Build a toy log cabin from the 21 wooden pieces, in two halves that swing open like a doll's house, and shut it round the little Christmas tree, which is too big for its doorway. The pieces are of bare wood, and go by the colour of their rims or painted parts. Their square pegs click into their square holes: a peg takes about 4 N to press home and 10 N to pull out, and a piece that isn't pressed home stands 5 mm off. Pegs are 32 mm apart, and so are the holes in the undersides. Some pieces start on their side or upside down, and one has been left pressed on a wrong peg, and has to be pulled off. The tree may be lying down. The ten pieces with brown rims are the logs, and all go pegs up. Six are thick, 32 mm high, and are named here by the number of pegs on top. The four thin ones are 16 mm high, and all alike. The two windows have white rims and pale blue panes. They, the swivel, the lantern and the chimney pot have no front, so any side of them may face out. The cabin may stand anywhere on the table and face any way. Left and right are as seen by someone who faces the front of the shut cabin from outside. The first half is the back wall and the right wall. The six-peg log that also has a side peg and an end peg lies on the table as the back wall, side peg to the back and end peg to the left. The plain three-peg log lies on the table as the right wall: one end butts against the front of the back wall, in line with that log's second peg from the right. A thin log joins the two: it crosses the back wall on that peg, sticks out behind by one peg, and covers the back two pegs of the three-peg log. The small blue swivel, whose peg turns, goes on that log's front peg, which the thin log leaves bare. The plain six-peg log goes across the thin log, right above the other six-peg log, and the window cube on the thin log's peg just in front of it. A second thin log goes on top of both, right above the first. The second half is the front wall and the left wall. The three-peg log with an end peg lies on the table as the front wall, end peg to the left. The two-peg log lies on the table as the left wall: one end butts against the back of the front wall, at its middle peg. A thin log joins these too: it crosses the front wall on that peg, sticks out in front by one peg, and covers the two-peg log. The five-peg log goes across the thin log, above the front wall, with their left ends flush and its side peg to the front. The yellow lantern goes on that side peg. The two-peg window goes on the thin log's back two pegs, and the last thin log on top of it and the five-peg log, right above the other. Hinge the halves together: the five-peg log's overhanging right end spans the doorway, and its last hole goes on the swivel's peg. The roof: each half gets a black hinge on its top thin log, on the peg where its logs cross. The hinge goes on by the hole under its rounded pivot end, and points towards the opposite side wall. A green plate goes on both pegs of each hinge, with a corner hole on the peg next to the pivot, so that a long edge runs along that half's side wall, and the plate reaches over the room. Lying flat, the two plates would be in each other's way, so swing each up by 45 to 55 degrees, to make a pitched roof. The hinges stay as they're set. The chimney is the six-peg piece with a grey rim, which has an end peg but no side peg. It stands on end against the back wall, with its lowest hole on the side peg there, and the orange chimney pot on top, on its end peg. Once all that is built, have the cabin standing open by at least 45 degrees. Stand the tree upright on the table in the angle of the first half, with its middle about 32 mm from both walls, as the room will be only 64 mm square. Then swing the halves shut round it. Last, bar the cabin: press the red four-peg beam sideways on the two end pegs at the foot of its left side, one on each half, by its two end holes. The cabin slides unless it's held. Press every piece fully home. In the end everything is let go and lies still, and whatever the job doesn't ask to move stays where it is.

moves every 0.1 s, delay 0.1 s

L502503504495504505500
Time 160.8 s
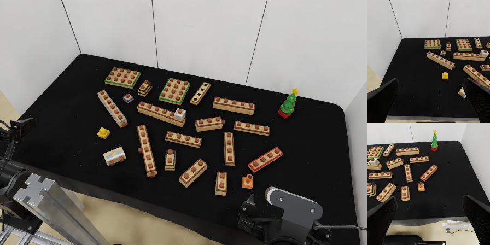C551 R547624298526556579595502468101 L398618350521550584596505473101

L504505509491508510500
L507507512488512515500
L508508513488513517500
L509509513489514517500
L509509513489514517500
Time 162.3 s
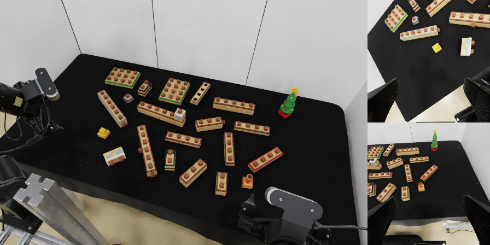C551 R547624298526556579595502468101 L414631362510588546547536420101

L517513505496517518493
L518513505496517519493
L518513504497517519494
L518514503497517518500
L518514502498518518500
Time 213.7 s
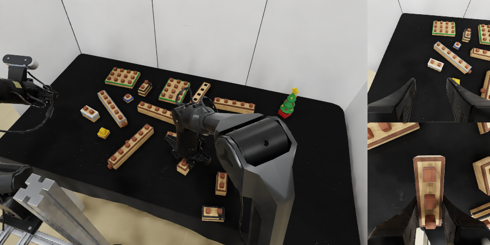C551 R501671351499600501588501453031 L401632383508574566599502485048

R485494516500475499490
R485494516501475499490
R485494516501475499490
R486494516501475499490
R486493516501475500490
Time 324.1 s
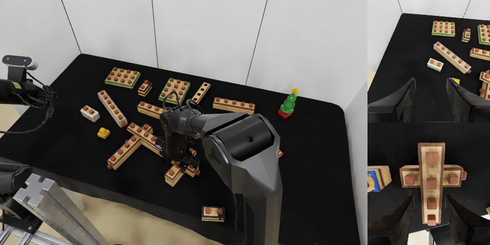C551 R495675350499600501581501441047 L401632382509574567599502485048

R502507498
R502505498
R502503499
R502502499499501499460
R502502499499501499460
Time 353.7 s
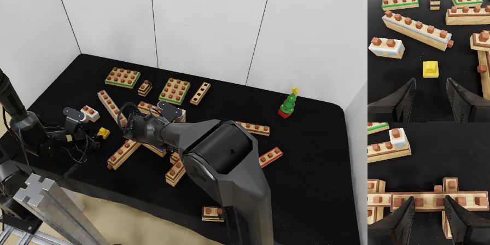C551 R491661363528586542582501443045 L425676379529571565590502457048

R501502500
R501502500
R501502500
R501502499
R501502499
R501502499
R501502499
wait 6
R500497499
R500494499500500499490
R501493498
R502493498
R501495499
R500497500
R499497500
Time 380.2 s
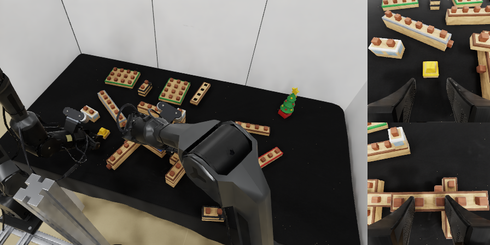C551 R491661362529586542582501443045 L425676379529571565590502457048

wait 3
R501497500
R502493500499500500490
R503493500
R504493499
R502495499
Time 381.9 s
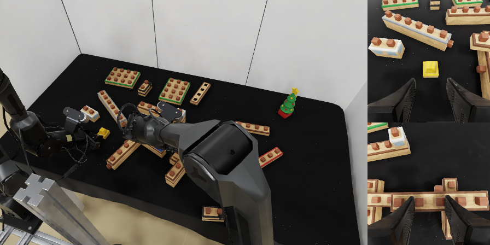C551 R491661362528586542582501443045 L425676379529571565590502457048

R500498500
hold
hold
hold
R500499500
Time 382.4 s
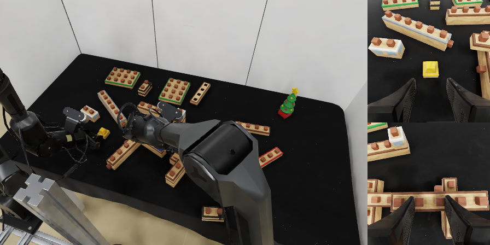C551 R491661362529586541582500443045 L425676379529571565590502457048

R500501500
hold
R500503500
R500503500
R500502500
R500502500
R500502500
R500502500
R500502500
R500502500
R500502500
R500502500
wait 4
R500502500
R500502500
R500503500
R500503500
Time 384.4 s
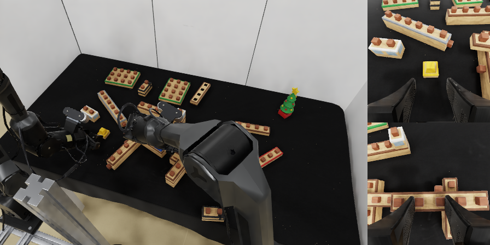C551 R491661362528586542582501443045 L425676379529571565590502457048

R500503500
R500503500
R500503500
R501501500
hold
hold
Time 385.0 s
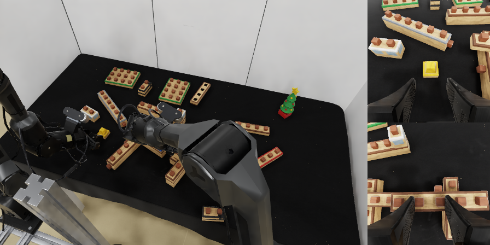C551 R491662362528586542582501443045 L425676379529571565590502457048

hold
R500500500
R499501500
R500509496498501500490
R500516492496501500490
R502526486493502500490
R504538480490503499490
R507544475487505498490
R508548471486505497490
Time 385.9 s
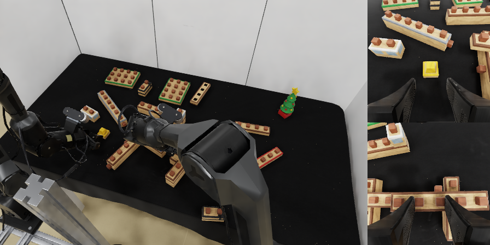C551 R491664362528587541582501443045 L425676379529571565590502457048

R508544472487505497490
R508543473487505497490
R507542473487505498490
R507541473487505498490
R504525483492503499490
R500509493497501500490
R500503498499500500490
R500495502502499499490
R500497500
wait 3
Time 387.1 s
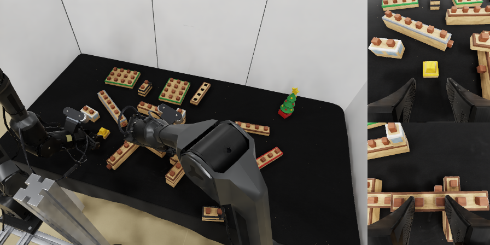C551 R491664362528586542582501443045 L425676379529571565590502457048

hold
R500499500500500500515
R500499500500500500515
R500499500500500500512
hold
hold
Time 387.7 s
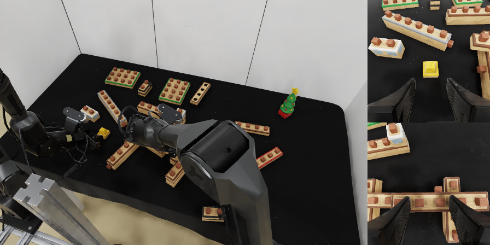C551 R491664363528586542582501443059 L425676379529571565590502457048

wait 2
L503505506
L506509511501499500500
L508509515
L509505516503498498500
L507504514502498498500
L506504512
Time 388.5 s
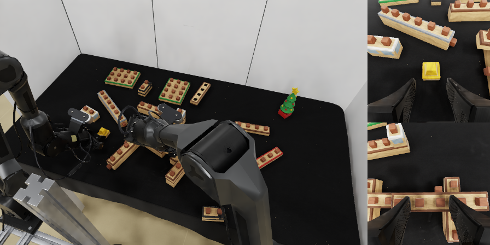C551 R491664362528586542582501443059 L426681382528571564591503458048

L505504511
L506504510
L505503510
L505502510
L505501509
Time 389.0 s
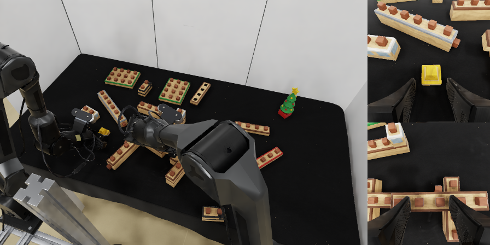C551 R491664362528586542582501443059 L427683384527572564591503459048

L504500507
L504499506
L504498505502500499460
L504497505502500499460
L503497505502500499467
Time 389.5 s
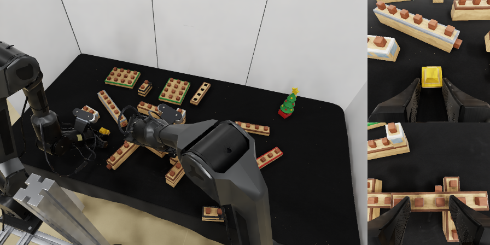C551 R491664362528586542582501443059 L427684385527571565591503459030

L503498505502500499471
L503498504502500499471
L502498502501500499471
hold
hold
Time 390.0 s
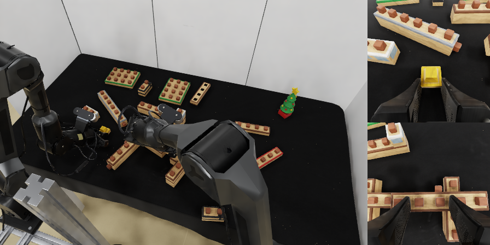C551 R491664362528586542582501443059 L428683386528570566591502459030

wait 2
R496490497 L499489502
R493481493 L499478503501500501490
R495464488 L506472499496499498490
R498454483499498501500 L511472495491498495490
R514459488497498501500 L514480491486496493490
R527470494496497502500 L516489487485496493490
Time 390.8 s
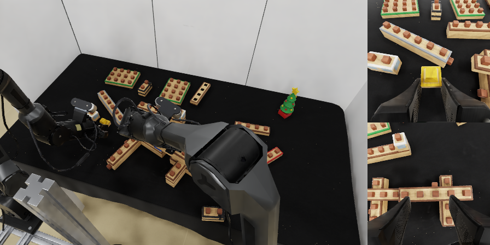C551 R490650358527587542582502443059 L431672387530571563592495461030

R536479499495497502500 L517494486484496493490
R528490499496497500500 L511497489489497495490
R529495498496497501500 L511496490489496495490
R533496498497497501500 L513495489488496494490
R540495499497496502500 L516493488487496493490
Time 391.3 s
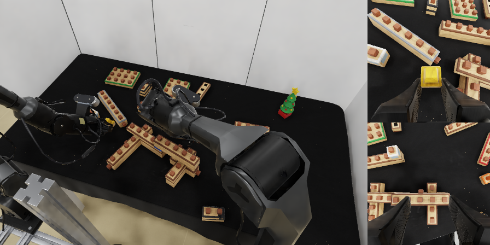C551 R506642357524590537582501443059 L437670383534578552593479471030

R528497501498496502500 L512496489490497495490
R527497500499496503500 L512495488490497497490
R531496498500496503500 L512494487488497497490
R537494496501495503500 L514492485486496496490
R527496497501496502500 L510495488489497497490
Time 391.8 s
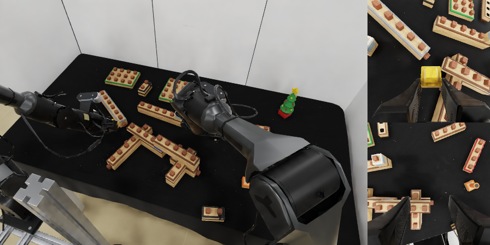C551 R520639356520591536584503445059 L442667380536583542593470480030

R526497496502496502500 L509495486489496497490
R530496493503496502500 L510494485488495498490
R536495491503495502500 L511492483486494497490
R526496494503496501500 L507494487489496499490
R525497493504496501500 L506494486489497500490
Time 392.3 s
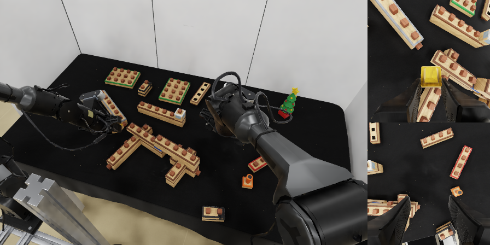C551 R533637352517591538585506448059 L445665376536587533593465492030

R529496490505496500500 L507494483488496500490
R535495486506496500500 L509493480486494499490
R524497491505496500500 L506495484489496500490
R523497489505496498500 L506495483489496500490
R527496486507497497500 L507495481488495500490
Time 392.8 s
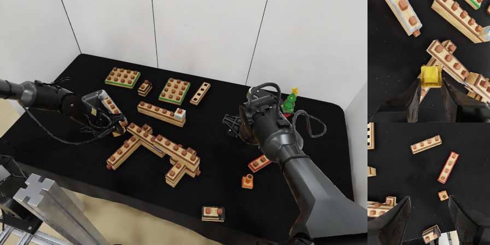C551 R544634347515589543586509450059 L448663371535591523593464503030

R533495481508497496500 L508495478485494500490
R523497488507497497500 L506496483488495500490
R522497486507497495500 L506497481488496501490
R525497482508498493500 L508498478487496501490
R530496477509498491500 L509499475484495501490
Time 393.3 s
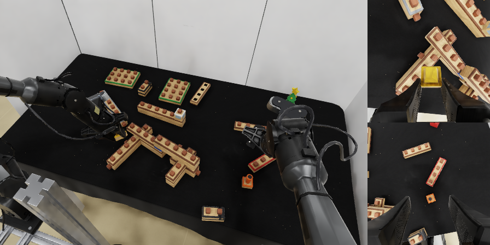C551 R556632338519584550587508452059 L451661366534593512592465516030

R521497485507498493500 L506500479487497501490
R520498484507499491500 L509502474484496501490
R523497479508500489500 L513502469481495501490
R520498482507500490500 L511502472483496501490
R510498493505499493500 L513503468481496501490
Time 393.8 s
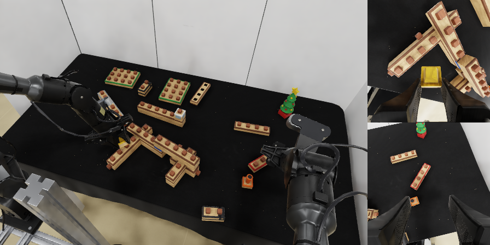C551 R565631328529577557588502452059 L456661358534594497590468530030

R504498501503499496500 L516504464479496501490
R503499503 L522505459476495500490
R503499503 L524505457474495499490
R502499503 L526505457474494499490
R502500504 L527505458474494498490
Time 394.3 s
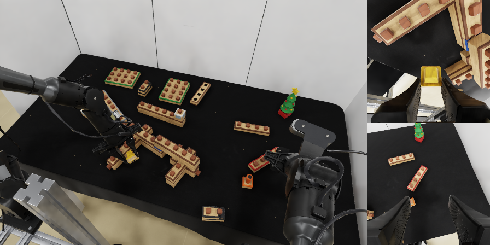C551 R566631327530575559588501453059 L464663345537589474586478546030

R502500503 L528505459474493498490
R501500502 L529505461474493498490
L528506464476493498490
L525507469479494498490
L520507474483495498490
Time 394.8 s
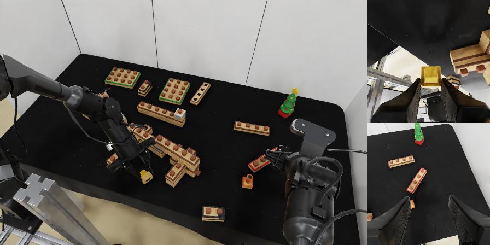C551 R566630328531573560588501453059 L475668333543578454578493562030

L513504481488498498490
L508506486492500498490
L504508489495501498490
L502509490496502499490
L501508490496502499490
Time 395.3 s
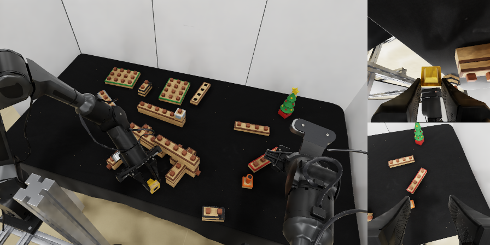C551 R566630328531573560588501453059 L479671330546573449575497566030

L500509491497502500490
L499509492497501500490
L499509492
L499508493
L498506493
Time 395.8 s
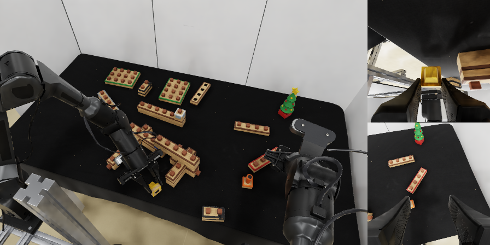C551 R566630328531574560588501453059 L480675329547572449575498566030

L497504492
L497502492
L497501492
L497501492
L497501492
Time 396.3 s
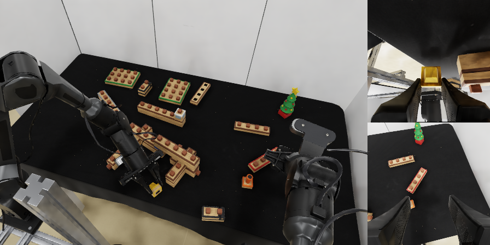C551 R566630328531574560588501453059 L480675329547572448575498566030

L497501494
L498500495
L499499497
L500499498
L500499498
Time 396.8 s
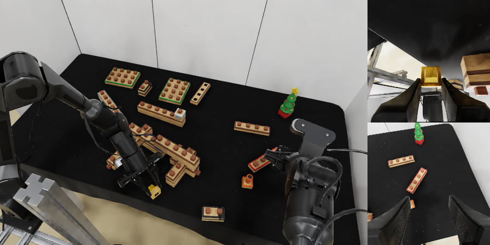C551 R566630328531574560588501453059 L479676328546572447576499565030

hold
hold
hold
hold
L500503499
L501506498500500499490
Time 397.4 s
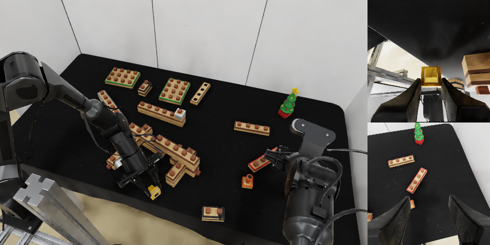C551 R566630328531574560588501453059 L479676327546571447576500565030

L501508497
L501507498
L500506500
L500507501
L500507502501499500507
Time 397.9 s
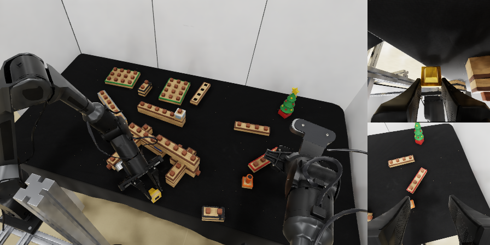C551 R566630328531574560588501453059 L480678326546570446576499565030

L500506502
L500504503501499500514
L500503503
L499503503501500501512
L499502503501500501505
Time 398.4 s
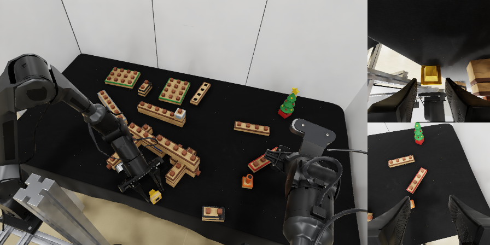C551 R566630328531574560588501453059 L480679326547570446576499565046

L499502503
L500502503
L500502503
L500501503
L500501503
L501500503
